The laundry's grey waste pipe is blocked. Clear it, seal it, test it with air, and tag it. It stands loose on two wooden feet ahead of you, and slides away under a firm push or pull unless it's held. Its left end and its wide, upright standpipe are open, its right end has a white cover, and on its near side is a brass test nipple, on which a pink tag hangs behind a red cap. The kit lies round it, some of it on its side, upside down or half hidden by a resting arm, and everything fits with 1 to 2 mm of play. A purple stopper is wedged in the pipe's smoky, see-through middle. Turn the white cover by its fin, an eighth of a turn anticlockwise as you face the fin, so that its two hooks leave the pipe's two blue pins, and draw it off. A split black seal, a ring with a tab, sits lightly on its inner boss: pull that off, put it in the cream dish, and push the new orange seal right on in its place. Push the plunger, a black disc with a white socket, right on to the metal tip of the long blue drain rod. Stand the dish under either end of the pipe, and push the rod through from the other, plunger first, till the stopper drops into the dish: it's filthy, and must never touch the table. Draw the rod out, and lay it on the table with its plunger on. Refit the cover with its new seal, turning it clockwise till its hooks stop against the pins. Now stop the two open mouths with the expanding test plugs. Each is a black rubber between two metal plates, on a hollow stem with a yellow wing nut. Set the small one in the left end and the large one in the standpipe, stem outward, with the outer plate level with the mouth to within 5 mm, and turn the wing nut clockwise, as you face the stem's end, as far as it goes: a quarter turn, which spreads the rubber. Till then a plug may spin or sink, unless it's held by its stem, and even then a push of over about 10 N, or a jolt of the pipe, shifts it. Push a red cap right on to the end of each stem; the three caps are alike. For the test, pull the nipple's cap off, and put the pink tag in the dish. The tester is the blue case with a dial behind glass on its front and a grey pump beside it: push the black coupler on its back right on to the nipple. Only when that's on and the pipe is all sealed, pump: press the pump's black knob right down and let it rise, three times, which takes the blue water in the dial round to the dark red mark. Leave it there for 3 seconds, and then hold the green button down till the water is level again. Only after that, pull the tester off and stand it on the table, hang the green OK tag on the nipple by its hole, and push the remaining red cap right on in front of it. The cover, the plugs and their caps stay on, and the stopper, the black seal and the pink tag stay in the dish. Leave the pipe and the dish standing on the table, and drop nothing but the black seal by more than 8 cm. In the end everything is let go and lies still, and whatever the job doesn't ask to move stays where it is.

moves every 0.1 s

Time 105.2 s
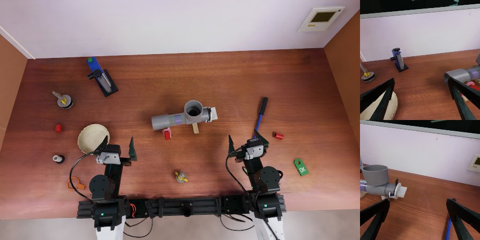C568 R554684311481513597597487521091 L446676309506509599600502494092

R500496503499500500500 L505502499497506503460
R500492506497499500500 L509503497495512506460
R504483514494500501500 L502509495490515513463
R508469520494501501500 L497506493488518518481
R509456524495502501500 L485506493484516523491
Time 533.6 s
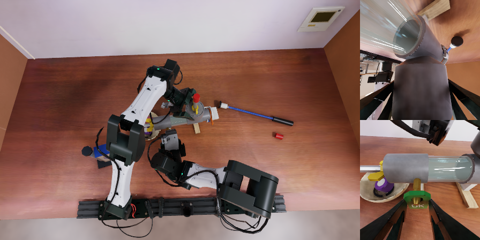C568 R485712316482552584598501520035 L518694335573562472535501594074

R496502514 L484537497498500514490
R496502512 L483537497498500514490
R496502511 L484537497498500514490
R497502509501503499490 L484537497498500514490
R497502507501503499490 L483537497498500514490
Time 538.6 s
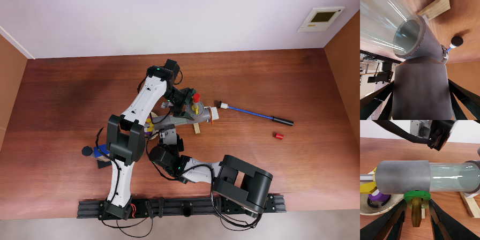C568 R484712321484551585598500518035 L518694335573562472535501594074

L483537497498501514490
L484537497498501514490
L484537497498500514490
R501500498 L484537497498500514490
R501500497 L483537497498500514490
R501500495 L484537497498501514490
R502500494 L484537497498501514490
R502500494 L484537497498500514490
R502500494 L484537497498500514490
R502500495 L484537497498500514490
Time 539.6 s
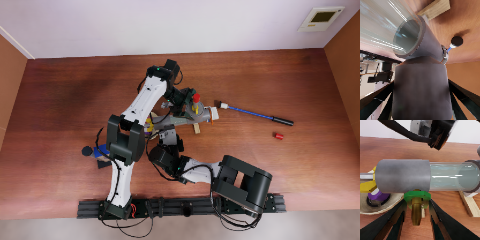C568 R484712321485551585598499518036 L518694335573562472535501594074

R502500495 L484537497498500514490
R502500496 L484537497498500514490
R501500496 L484537497498501514490
R501500497 L484537497498501514490
R502500497 L484537497498500514490
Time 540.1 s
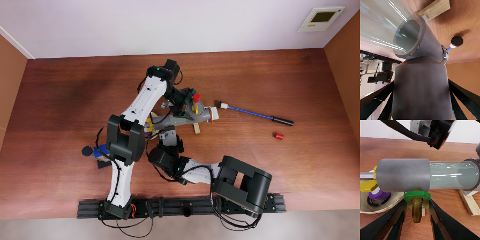C568 R484712320486551585599500517035 L518694335573562472535501594074

R502500497 L484537497498500514490
R502500498 L484537497498501514490
R502500498 L484537497498501514490
R502500498 L484537497498500514490
R502500498 L484537497498500514490
R501500498 L483537497498501514490
R501501498 L484537497498501514490
L484537497498500514490
L484537497498500514490
L484537497498501514490
L483537497498500514490
L484537497498500514490
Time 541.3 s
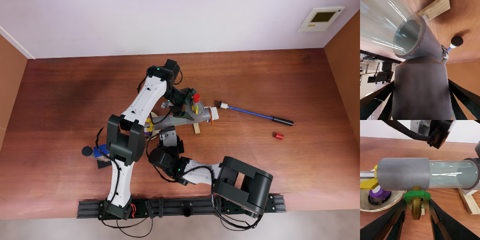C568 R484712320485551585598500517035 L518694335573562472535501594074

L484537497498501514490
L483537497498500514490
R500499500500500500523 L484537497498500514490
R500498500501499500523 L484537497498500514490
R500497499501500501515 L484537497498500514490
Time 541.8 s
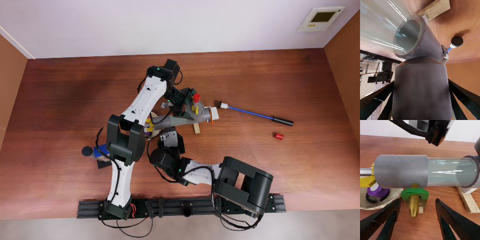C568 R485713319485552584598499518057 L518694335573562472535501594074

R500494499 L483537497498501514490
R500488493501501503500 L484537497498501514490
R500483486502502504500 L484537497498500514490
R504475482500504506500 L484537497498500514490
R508469483499506508500 L484537497498500514490
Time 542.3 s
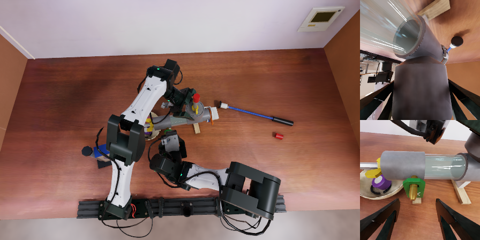C568 R488710313486554583598498518057 L518694335573562472535501594074

R520469490495512516490 L484537497498501514490
R528472495491516523490 L484537497498501514490
R545483499486522526495 L484537497498500514490
R555493502483525528500 L484537497498500514490
R561499503481527529500 L484537497498501514490
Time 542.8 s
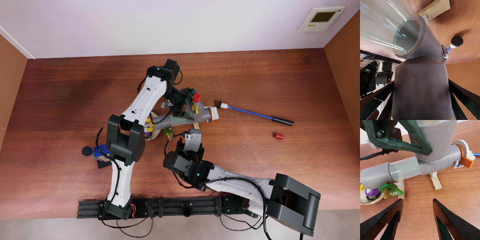C568 R506702311493564576598519492048 L518694335573562472535501594074

R560502502480526529500 L483537497498500514490
R558502501479524528500 L484537497498500514490
R555502500479522528500 L484537497498501514490
R552498502480520528500 L483537497498500514490
R550495503482518528500 L484537497498500514490
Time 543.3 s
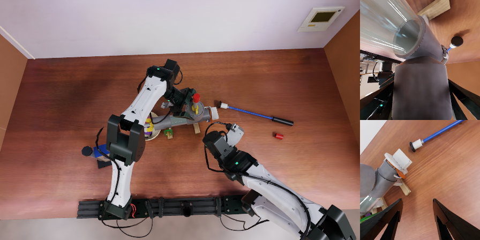C568 R537700313497580560575541449048 L518694335573562472535501594074

R550497504482517527500 L484537497498501514490
R551499504482516526500 L484537497498501514490
R553496507483516526500 L484537497498500514490
R553488514487516526500 L484537497498500514490
R556488518489518525500 L484537497498501514490
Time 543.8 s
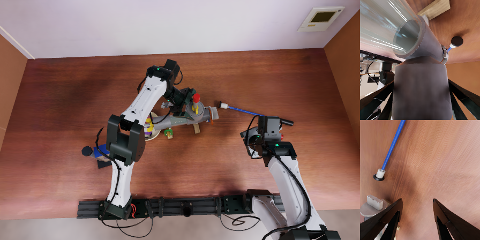C568 R567702313490592537532539414048 L518694335573562472535501594074

R560491518490518524500 L484537497498501514490
R563497516490520523500 L484537497498500514490
R565501516490521522500 L484537497498500514490
R566505515490521521500 L484537497498500514490
R568507515489522521500 L484537497498501514490
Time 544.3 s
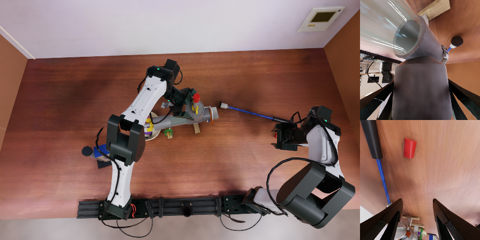C568 R596705315472594521486518403048 L518694335573562472535501594074

R564510515490521519500 L484537497498501514490
R560512515491520516500 L484537497498500514490
R542515514495514511500 L484537497498500514490
R527517513498510507500 L483537497498500514490
R512513511500505505500 L484537497498501514490
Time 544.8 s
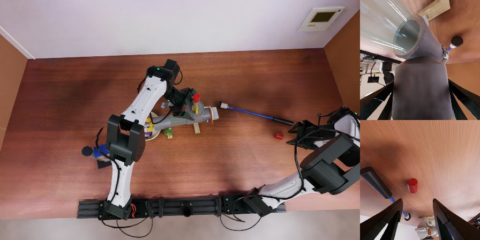C568 R614712317459590516464500407048 L518694335573562472535501594074

R507509510501503503500 L484537497498501514490
R507504510503502501500 L484537497498500514490
R508502510503502500500 L484537497498500514490
R507502508 L484537497498500514490
R507502508 L484537497498501514490
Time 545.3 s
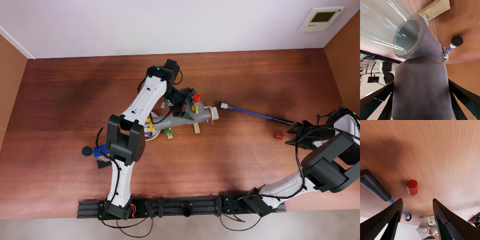C568 R614713317458589515463499407048 L518694335573562472535501594074

R507502508 L483537497498501514490
R507502508 L484537497498500514490
R507502508 L484537497498501514490
R507502508 L483537497498500514490
R506501507 L484537497498500514490
R504500505 L484537497498501514490
R503500503 L484537497498501514490
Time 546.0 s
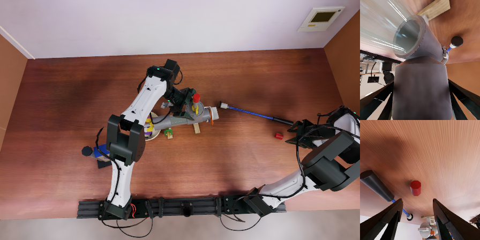C568 R614714319458589517462500407048 L518694335573562472535501594074

R503500502 L484537497498500514490
R503500502 L484537497498500514490
R503500502 L483537497498500514490
R503500501 L484537497498501514490
R502500501 L484537497498501514490
R502500501 L484537497498500514490
R502500501 L484537497498500514490
R502500501 L484537497498501514490
R502500501 L484537497498501514490
R502500501 L484537497498500514490
R502500501 L484537497498500514490
L484537497498501514490
L483537497498500514490
L484537497498501514490
L484537497498500514490
R499505501 L484537497498500514490
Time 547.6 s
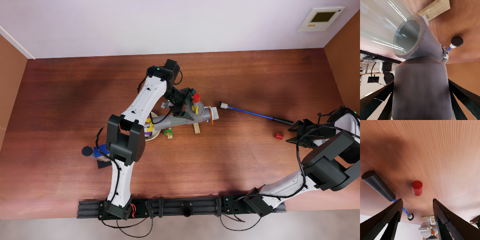C568 R615714320458589518462501407048 L518694335573562472535501594074

R497509502 L484537497498501514490
R493514503 L483537497498500514490
R488518501498500503500 L484537497498500514490
R484519498497500504500 L484537497498501514490
R483517496496499504500 L484537497498501514490
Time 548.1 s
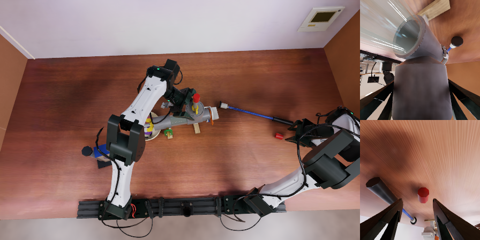C568 R617718322460589520460503408048 L518694335573562472535501594074

R483514497497499503500 L484537497498500514490
R485513497497499503500 L484537497498500514490
R484513496497499503500 L483537497498500514490
R484514496497498503500 L484537497498501514490
R484512495497498503500 L484537497498501514490
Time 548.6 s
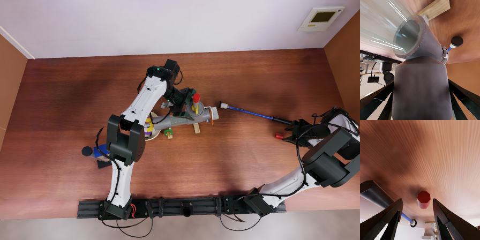C568 R615721323460589520460503408048 L518694335573562472535501594074

R485512495497498503500 L484537497498500514490
R486511495498498502500 L484537497498500514490
R487509495498498502500 L484537497498501514490
R486507495497498503500 L484537497498501514490
R487506495497498503500 L484537497498500514490
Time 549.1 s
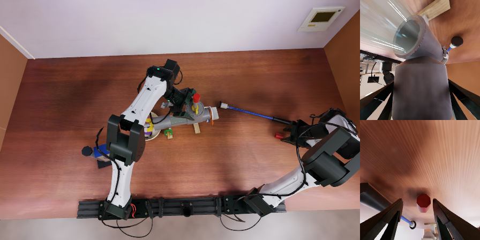C568 R614722323460589520461503408048 L518694335573562472535501594074

R488506495497498503500 L484537497498500514490
R488505495498498502500 L484537497498501514490
R489504496498498502500 L484537497498501514490
R488504495498499502500 L484537497498500514490
R489504495498498502500 L484537497498500514490
R488504495498498502500 L484537497498501514490
R488504495498498502500 L484537497498501514490
R489504495498498502500 L484537497498500514490
R488504495498498502500 L484537497498500514490
R488504495498498502500 L483537497498500514490
R488504495498498502500 L483537497498500514490
R488504495498498502500 L484537497498501514490
R488504495498498502500 L484537497498501514490
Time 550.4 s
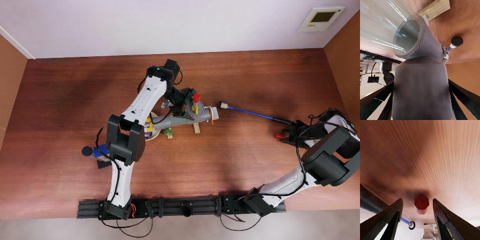C568 R613724322459589519461502408048 L518694335573562472535501594074

R492502497 L484537497498500514490
R496500498 L484537497498500514490
R498499499 L483537497498500514490
R498499499 L483537497498500514490
L484537497498500514490
R499499499 L484537497498501514490
L483537497498500514490
L484537497498500514490
L484537497498501514490
R499494500500500500463 L483537497498500514490
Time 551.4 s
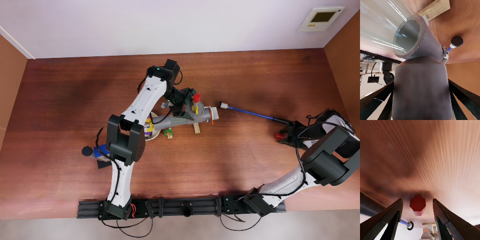C568 R612724322458589518462500408039 L518694335573562472535501594074

R499489500501500499463 L484537497498500514490
R501490501502500498482 L484537497498501514490
R501490501502500498491 L484537497498501514490
R501490501501500499491 L484537497498501514490
R501490501501500499491 L484537497498500514490
R504485505503500497490 L484537497498500514490
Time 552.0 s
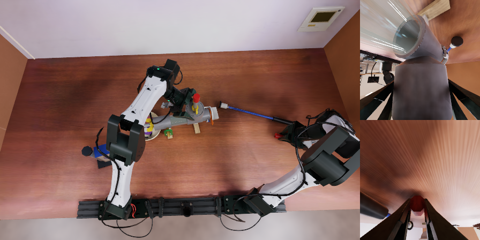C568 R611724321458589518462500408021 L518694335573562472535501594074

R508480509504500496490 L484537497498501514490
R504474505504498497490 L484537497498501514490
R501468502504497497490 L484537497498500514490
R496465503509488494490 L484537497498500514490
R493465506515480490490 L484537497498501514490
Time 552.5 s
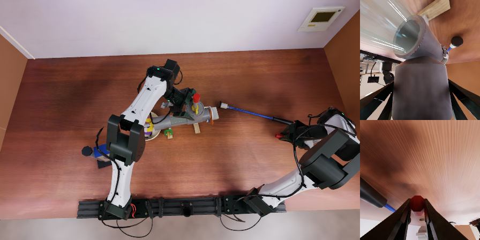C568 R609718321458589517467503406021 L518694335573562472535501594074

R482473505520469487490 L483537497498501514490
R470482499523461486490 L484537497498500514490
R464489497524457485490 L484537497498500514490
R462491496524455485490 L484537497498501514490
R463490496524455484490 L484537497498501514490
